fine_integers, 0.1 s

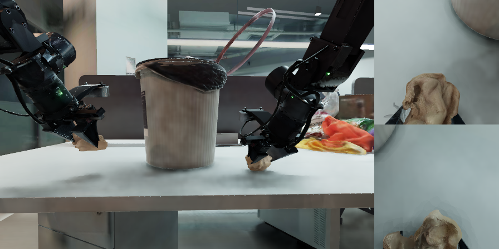R 450 -168 21, 60 26 -76, 39 -92 0, 45. L 398 219 73, 63 -23 -74, -35 -94 0, 37. Camera -33 -7 122, 100 2 -2, 2 -100 0
44988,-16831,2075,-27575,-5654,-10287,4496,39778,21875,7263,27777,-4969,10658,3695

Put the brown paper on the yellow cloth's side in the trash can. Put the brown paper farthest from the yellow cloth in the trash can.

44439,-16563,1298,-27496,-5772,-9924,0,39574,21131,10082,27598,-5141,10754,0
